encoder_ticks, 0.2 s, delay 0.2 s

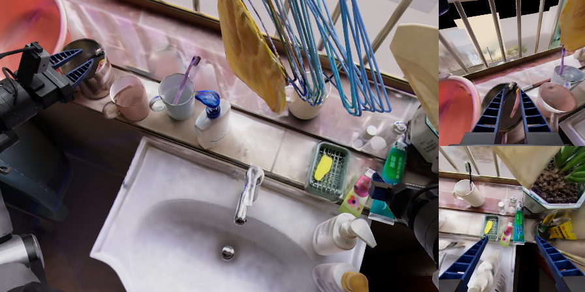R joints -67 -82 34 -126 105 -82 143, 443 -219 200, 59 8 -81, 16 -99 1, 102. L joints -6 41 46 -91 -95 -65 -33, 466 493 147, 92 -27 -29, -31 -95 -10, 31. Camera 165 34 859, 31 13 -94, 39 -92 0
1286,1112,2439,615,3242,1115,3670,102,1979,2516,2569,1018,969,1306,1674,31

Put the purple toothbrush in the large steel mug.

1286,1112,2439,615,3242,1115,3670,102,1978,2518,2565,1006,962,1305,1655,32
